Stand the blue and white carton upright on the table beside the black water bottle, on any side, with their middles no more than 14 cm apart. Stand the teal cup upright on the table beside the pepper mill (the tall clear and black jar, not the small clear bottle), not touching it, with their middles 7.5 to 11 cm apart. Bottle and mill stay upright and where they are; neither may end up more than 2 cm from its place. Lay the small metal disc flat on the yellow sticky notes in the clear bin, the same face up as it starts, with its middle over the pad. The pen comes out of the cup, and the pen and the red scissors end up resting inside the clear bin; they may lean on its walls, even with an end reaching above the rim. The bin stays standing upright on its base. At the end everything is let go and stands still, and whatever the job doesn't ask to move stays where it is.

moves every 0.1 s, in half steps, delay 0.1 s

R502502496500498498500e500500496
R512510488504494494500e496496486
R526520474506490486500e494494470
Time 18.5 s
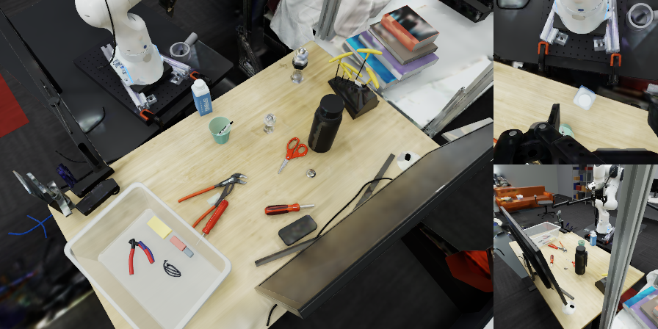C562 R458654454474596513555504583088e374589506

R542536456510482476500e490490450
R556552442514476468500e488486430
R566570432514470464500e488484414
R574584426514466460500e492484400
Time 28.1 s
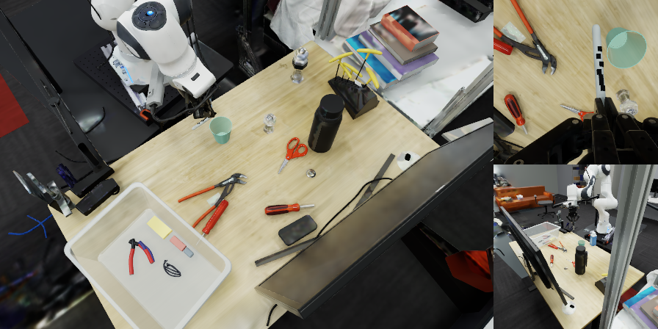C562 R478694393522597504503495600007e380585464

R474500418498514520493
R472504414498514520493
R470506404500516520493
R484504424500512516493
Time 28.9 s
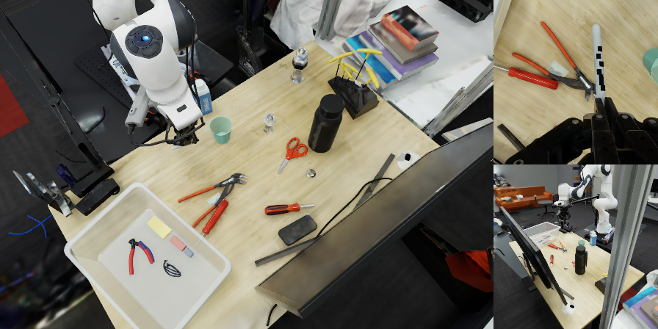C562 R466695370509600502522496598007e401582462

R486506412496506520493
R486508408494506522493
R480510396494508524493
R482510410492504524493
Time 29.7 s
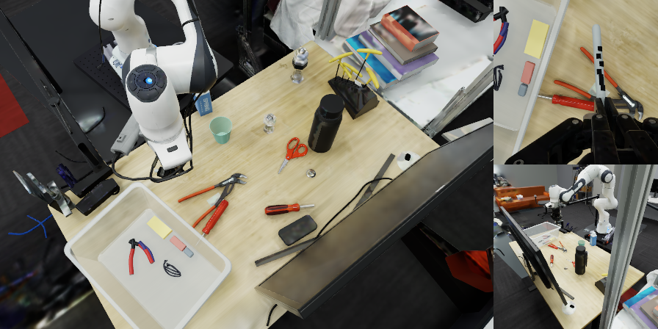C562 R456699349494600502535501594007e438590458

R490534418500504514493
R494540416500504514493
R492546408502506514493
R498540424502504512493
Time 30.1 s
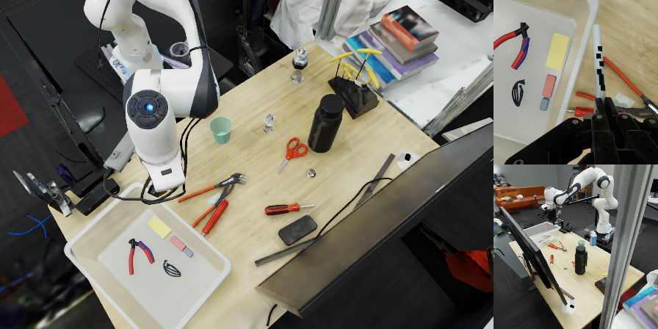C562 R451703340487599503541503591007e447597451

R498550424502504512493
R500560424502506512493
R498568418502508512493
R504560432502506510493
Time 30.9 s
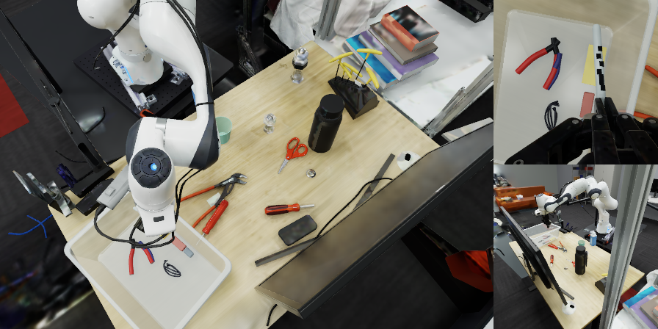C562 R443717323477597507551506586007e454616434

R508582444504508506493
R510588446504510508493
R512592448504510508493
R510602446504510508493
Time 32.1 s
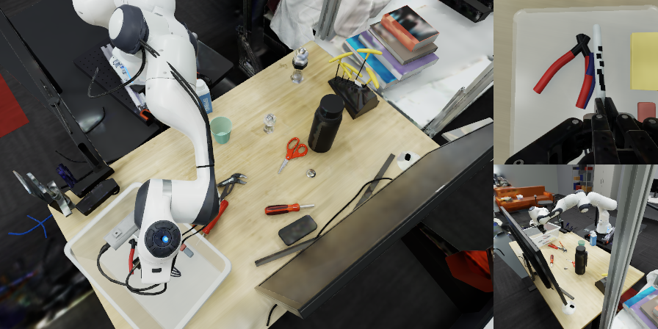C562 R435741309467593516564509577007e448644414

R532556496502500498493
R532556498
R530554500
R530554502504498496493
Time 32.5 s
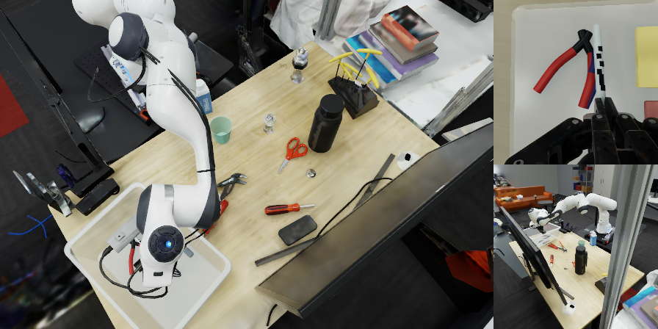C562 R435744308466593516565511576007e447648413

R530554502504498496493
R530552504504498496493
R530546504504498496493
R530542504504498496493
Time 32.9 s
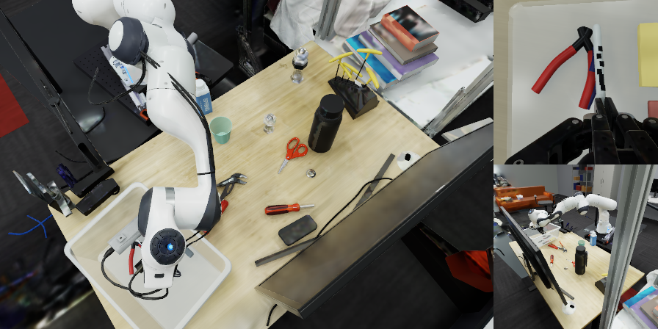C562 R435746308466592517565511575007e446650412

R530538504504496494493
R530538506504496494493
R530538506504496494493
R524534506504496496493
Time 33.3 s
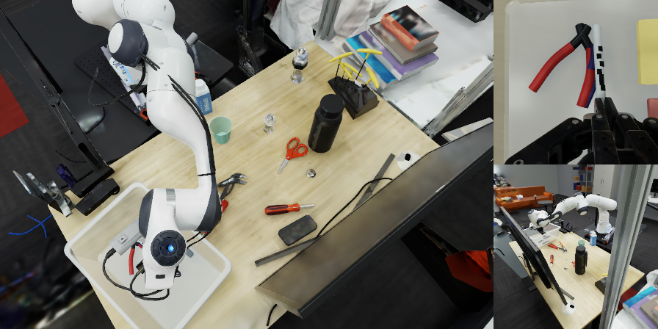C562 R437748308467593517565509575007e446652411

R514524502
R506512500
hold
hold
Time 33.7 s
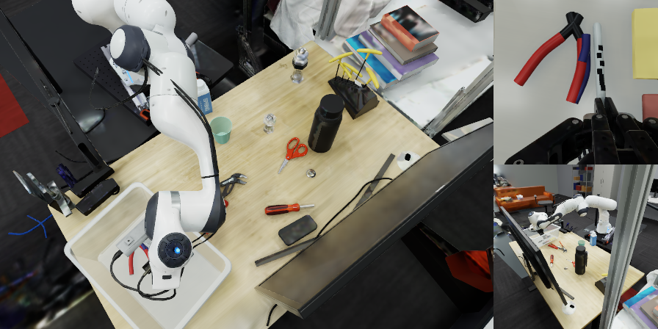C562 R439751308467593518565508576007e446654411

hold
hold
hold
hold
R500500500500498500526
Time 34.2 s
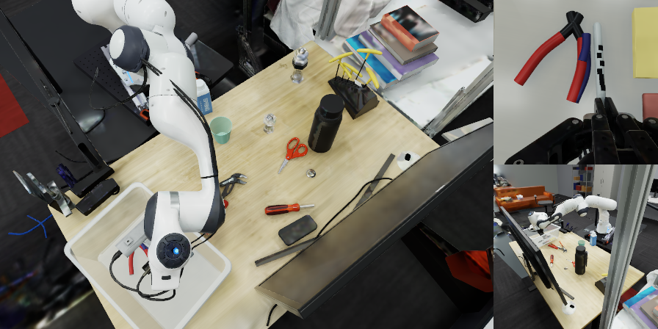C562 R439751308468593518565508576007e446654411

R500500500498500500526
R500500500498500500525
R498498500498500502516
R498498500498500502506
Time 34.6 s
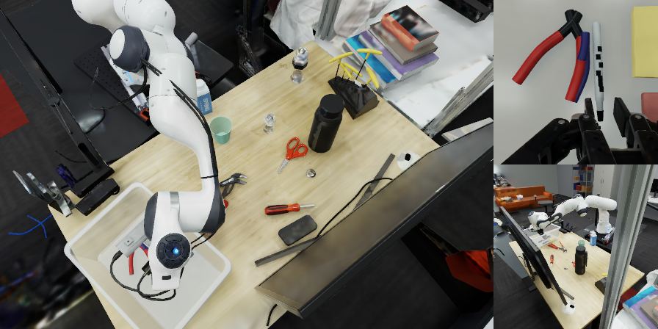C562 R439752308468593518565507576033e446654411

hold
hold
hold
R496498500
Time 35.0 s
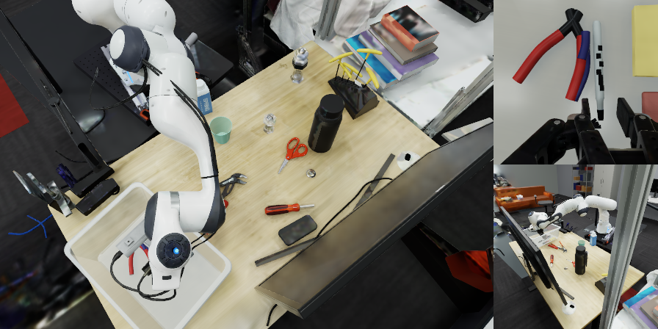C562 R439752308468593518564508576033e446654411

R496496502
R496496502
R496494500
R502472498500500500500
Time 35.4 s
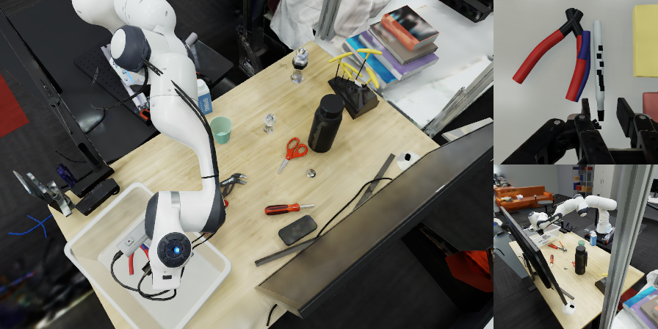C562 R439752308468593517564508576033e446654411

R510452496500500498500
R516412504500498492500
R520380512502498488500
R520358540506498486500
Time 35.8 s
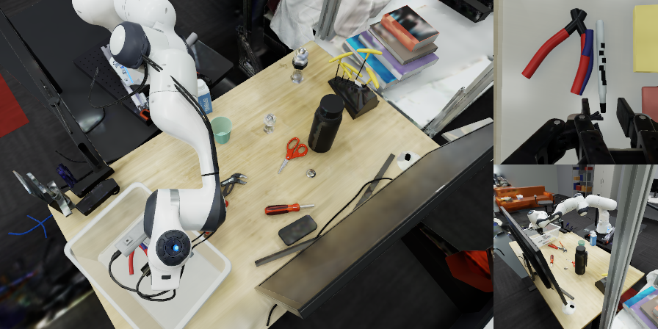C562 R441744306469594514564509576033e447649413

R520348566508498484500
R526362604510498484500
R534380632510496482500
R528424616510496486500
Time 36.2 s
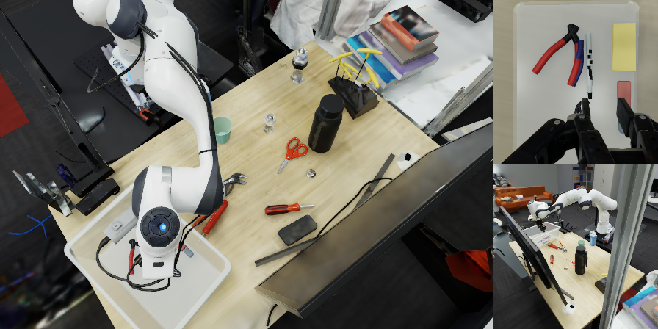C562 R444723313475596514564505577033e451633420

R528456612508496488500
R524476602504496490500
R522482600502498490500
R518482578500498492500
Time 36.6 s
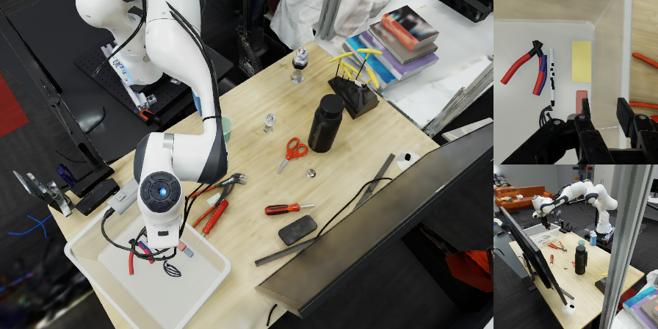C562 R449718328479596517563500577033e455619431

R522478578500498490500
R526478578498498490500
R528478586498498490500
R524478570496498492500
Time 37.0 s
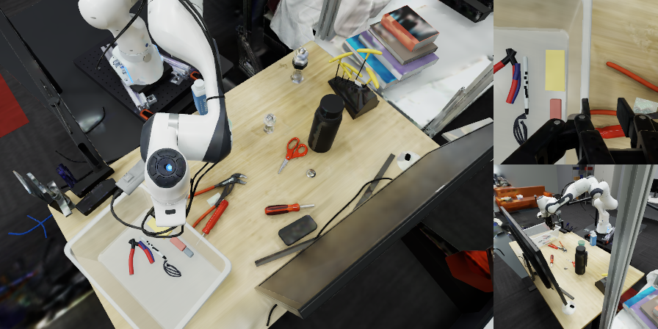C562 R453717340481597518562498578033e456611441

R528480572496500490500
R530482574496502490500
R532484582496502490500
R526482564496504492500
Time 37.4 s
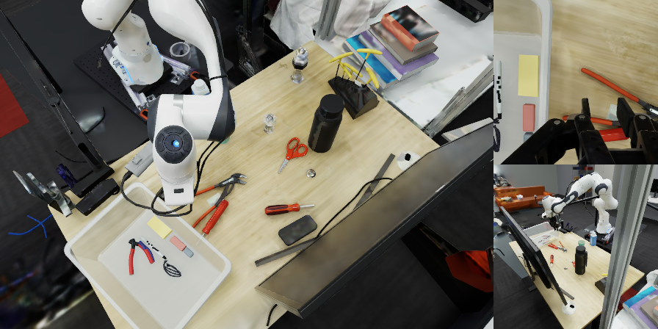C562 R457718352484597518560496580033e455604449

R528482566496504490500
R530484566496504490500
R532484574494504488500
R528482558494504490500
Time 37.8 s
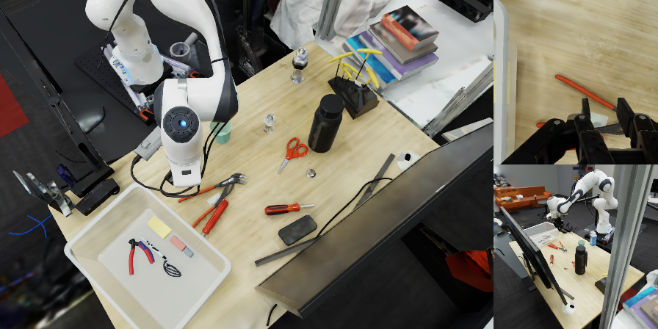C562 R461719363486597517559494580033e452598456

R530484562496504488500
R530486564496504488500
R532488570496504486500
R528486552496504488500
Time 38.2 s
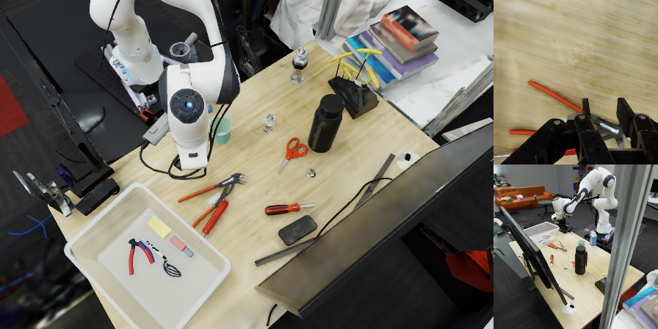C562 R465721375488598517558493581033e447593462

R530488556496504486500
R530490556496506486500
R532494564496506484500
R530490548496506486500
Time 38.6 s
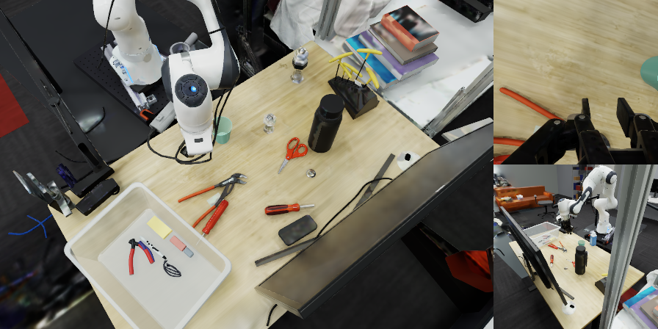C562 R468724387491598517557491582033e440588466

R530496550498504484500
R530498550498504482500
R528502548498506482500
R524494528498506486500
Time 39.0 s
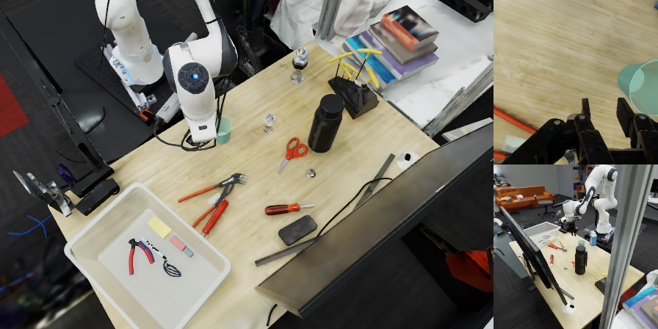C562 R471727398496598517555488583033e434585467

R522494518498506486500
R522496508496506486500
R522498504496506486500
R526498502496508486500
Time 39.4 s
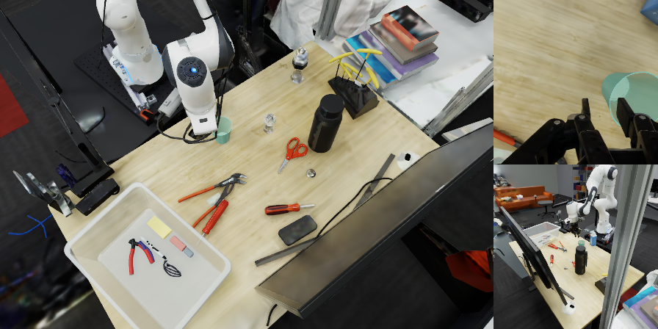C562 R471730404498598518554486583033e430584468

R526494496498508486500
R526494488498506488500
R524494482498506488500
R524496476496504488500
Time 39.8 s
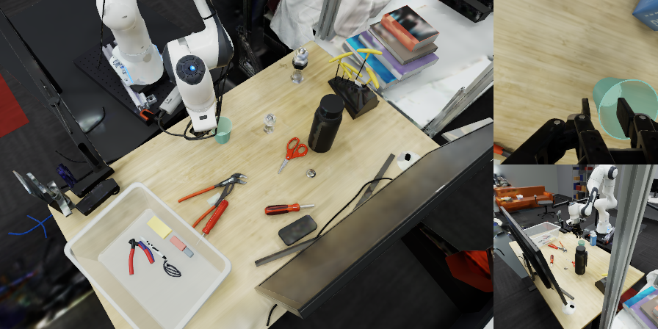C562 R472732409501598519554484582033e430584468

R520500472496504490500
R516502468494504492500
R512500464494504494500
R510496460494504494500
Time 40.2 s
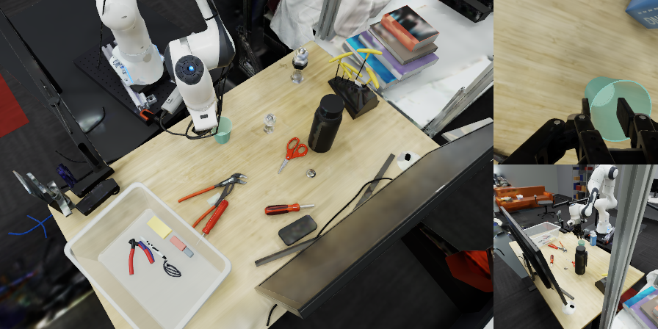C562 R474734410503598519554482582033e431584468

R510492460494504494500
R512488458494504494500
R512486460494506494500
R514486460496506494500
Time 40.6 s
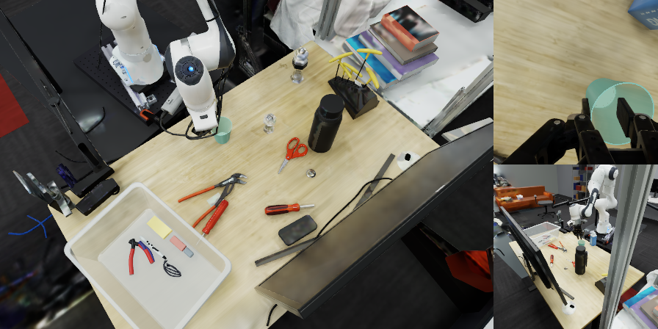C562 R473735410504598518554482583033e432584468

R512488464496504496500
R512490472
R508494484
R504498496
